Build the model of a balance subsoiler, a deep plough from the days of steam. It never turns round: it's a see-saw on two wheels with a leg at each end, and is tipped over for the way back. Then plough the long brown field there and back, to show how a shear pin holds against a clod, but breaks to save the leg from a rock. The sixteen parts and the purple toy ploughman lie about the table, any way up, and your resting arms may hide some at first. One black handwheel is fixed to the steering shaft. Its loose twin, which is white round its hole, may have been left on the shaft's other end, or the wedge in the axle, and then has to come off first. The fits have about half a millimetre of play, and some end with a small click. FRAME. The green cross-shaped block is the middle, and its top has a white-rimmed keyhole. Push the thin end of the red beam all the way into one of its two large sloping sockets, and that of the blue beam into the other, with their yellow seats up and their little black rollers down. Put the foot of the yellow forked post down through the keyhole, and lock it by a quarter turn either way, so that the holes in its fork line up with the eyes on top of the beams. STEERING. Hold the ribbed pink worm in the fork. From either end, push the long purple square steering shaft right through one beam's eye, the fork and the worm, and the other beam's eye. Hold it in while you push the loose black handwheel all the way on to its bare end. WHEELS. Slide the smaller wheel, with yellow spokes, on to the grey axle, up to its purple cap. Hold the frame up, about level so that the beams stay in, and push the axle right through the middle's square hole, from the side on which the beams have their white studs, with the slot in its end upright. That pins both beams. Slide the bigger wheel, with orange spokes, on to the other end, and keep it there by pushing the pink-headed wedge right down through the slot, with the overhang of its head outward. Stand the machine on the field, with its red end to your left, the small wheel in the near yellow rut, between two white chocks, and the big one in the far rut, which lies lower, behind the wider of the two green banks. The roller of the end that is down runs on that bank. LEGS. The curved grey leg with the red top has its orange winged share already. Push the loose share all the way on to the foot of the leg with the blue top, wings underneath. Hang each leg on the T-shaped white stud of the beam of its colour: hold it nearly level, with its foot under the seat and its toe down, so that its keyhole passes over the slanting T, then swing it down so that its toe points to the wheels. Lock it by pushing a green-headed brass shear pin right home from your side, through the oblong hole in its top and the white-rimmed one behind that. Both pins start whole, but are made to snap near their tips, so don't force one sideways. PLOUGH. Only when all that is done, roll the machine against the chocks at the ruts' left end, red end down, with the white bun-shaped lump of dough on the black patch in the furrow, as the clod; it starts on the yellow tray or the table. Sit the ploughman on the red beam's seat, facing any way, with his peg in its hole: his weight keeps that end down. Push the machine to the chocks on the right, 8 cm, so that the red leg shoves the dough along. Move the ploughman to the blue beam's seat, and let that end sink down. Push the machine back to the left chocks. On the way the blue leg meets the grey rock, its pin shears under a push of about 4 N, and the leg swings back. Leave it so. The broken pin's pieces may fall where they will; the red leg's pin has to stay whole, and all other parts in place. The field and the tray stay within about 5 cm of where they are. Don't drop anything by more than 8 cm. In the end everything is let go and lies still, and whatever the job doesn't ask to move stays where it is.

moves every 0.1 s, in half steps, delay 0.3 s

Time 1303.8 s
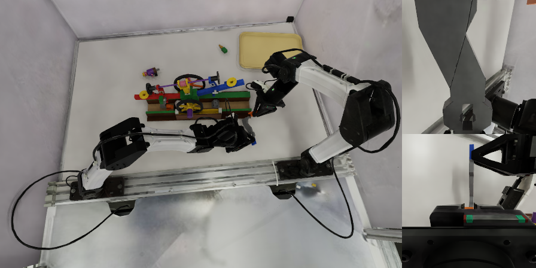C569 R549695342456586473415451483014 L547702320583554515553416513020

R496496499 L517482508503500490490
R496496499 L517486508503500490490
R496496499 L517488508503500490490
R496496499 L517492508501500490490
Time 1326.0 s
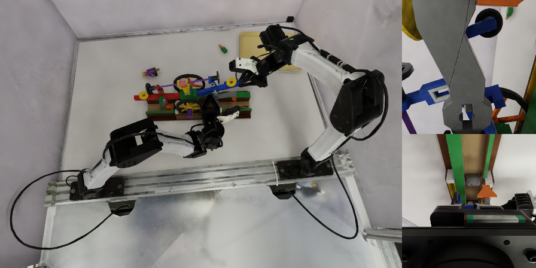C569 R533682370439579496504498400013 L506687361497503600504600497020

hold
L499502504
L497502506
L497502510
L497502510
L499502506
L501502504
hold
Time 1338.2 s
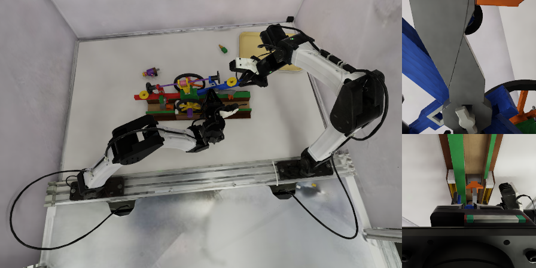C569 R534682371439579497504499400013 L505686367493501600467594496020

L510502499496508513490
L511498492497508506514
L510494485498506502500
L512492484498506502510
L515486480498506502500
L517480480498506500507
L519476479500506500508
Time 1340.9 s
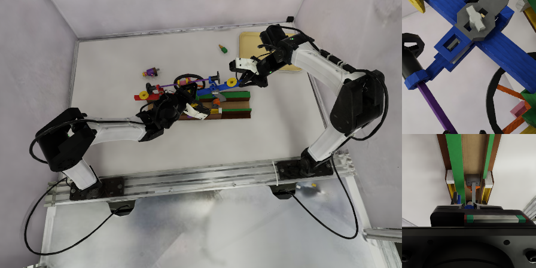C569 R534682370439579496504498400013 L492677367553524581457590501021

L507488445491542495500
L511490448496530497500
L518492451498522498500
L518492455500518498500
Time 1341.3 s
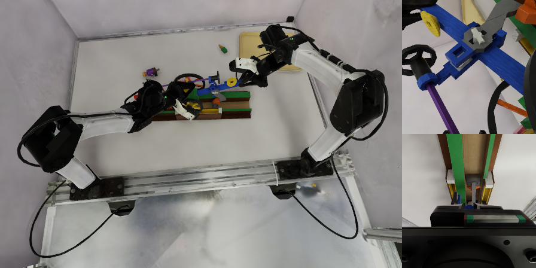C569 R534682370439579496504499400013 L490676365574528561462592504021

L516490457500516498500
L516490457500516498500
L515490464500514498500
L513492474500510498500
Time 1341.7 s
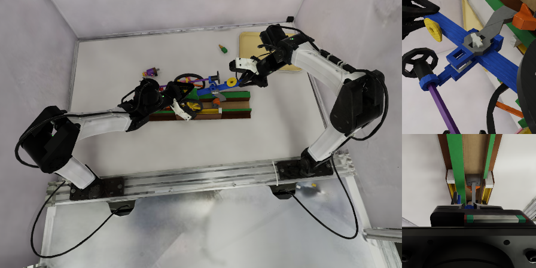C569 R534682370439579496504499400013 L490676364577529557462592504021

L512498482500506498500
L509504489
L503504496
hold
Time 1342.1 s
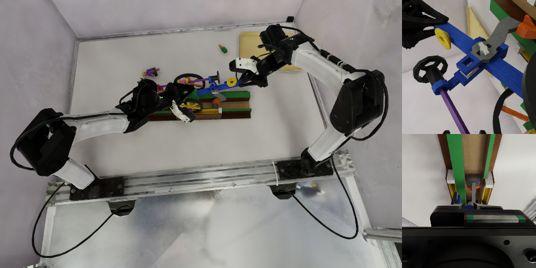C569 R534682370439579496504499400013 L491674361580528553463593506021

L499498504
L499498504
R501490504503500504515 L499498504
R503480508503498506515 L499498504
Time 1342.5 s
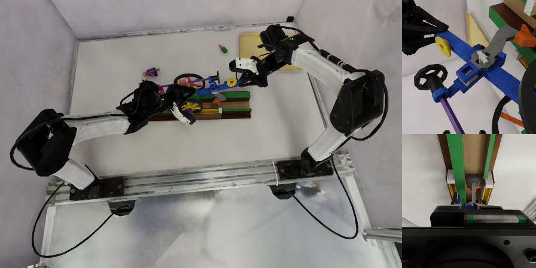C569 R534682370439579496504499400013 L492675359581529552463593506021

R505476507503498506528 L499498504
R506474501501496506515 L499498504
R517464494499496504512 L499498504
R528454486496494503500 L501498504
R544444484494494503500
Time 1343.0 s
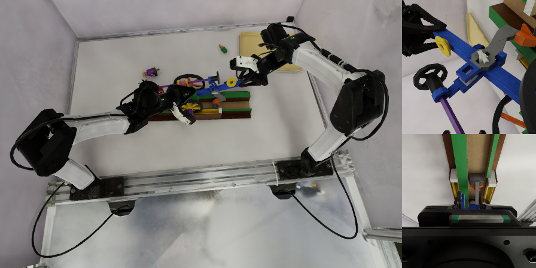C569 R534681372438579499503501400036 L492675359581528552463593506021

R554438481492494503500
R556450497492496501500
R554460509494500501500
R521494540496508499500
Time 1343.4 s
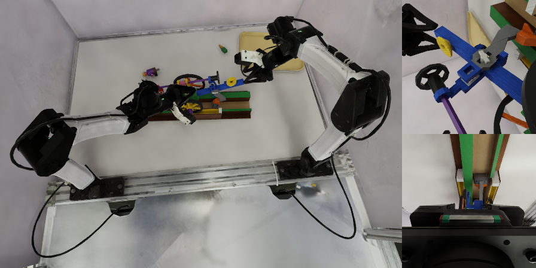C569 R539677375439579501501502400043 L492675359581528552464593507021

R495534565496516497500
R472570595495528495500
R462584620499540496500
R452578636506550501500
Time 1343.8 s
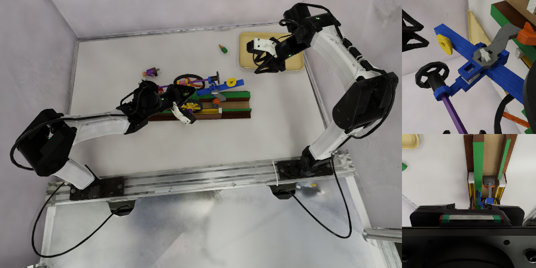C569 R547670382440580507496505400043 L492675360580528553464593506021

R445568647513556506500
R442562653516564512500
R438560658519568518500
R436560658522572527500
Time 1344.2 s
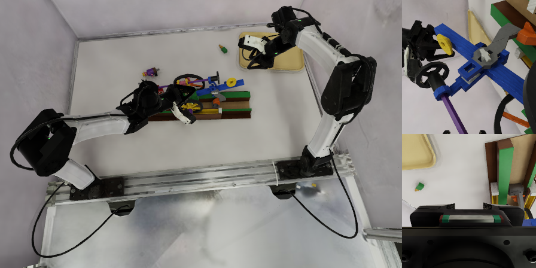C569 R544685398446582516478504403043 L492675360580528553464593506021

R434558658525576533500
R435550648526576541500
R436544638526574547500
R446528606524560545500
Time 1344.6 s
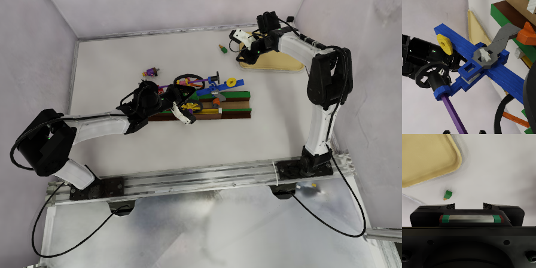C569 R538699419451579538449509415043 L492675360580528553464593506021

R456512581521548540500
R467498553518530530500
R471494538515518520500
R475492524512508513500
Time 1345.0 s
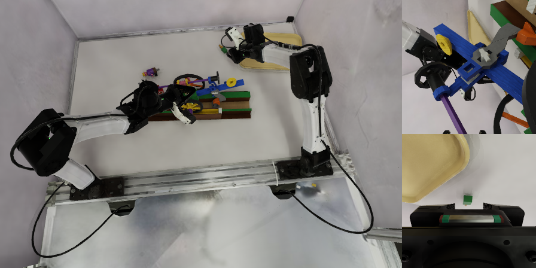C569 R532713435456568559423504437043 L492675360580528553464593506021

R476494513507502507500
R476492505505500505500
R476490503505498505500
R476492501504498503500
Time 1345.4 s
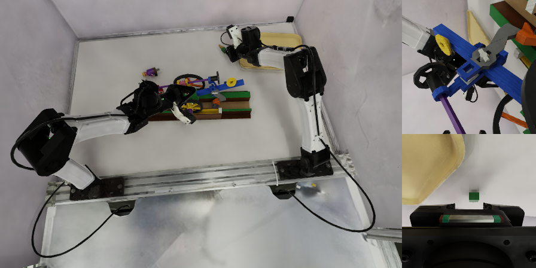C569 R531714440458561567416501446043 L492675360580528553464593506021

R478492501504496503500
R480494501
R486498500
R494500501
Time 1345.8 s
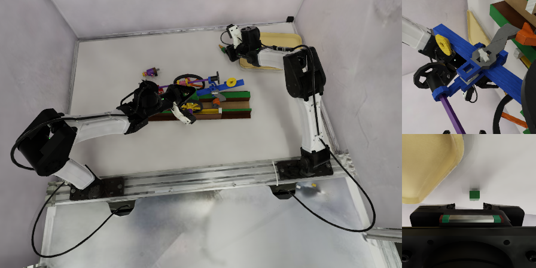C569 R530713441457560568416500446043 L492675360580528553464593506021

hold
hold
hold
hold
